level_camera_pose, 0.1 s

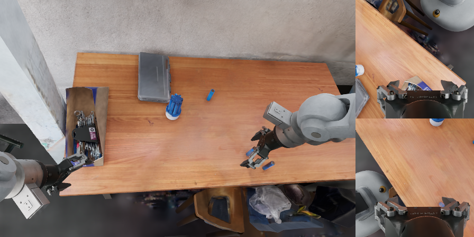R 333 696 265, -16 98 8, 49 1 87, 98. L -165 736 187, 37 89 28, -65 46 -61, 94. Camera 859, 14 87 46, 99 -16 0
R583674316484598508549501587098 L459684297537589528435546439094

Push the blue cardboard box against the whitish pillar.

done
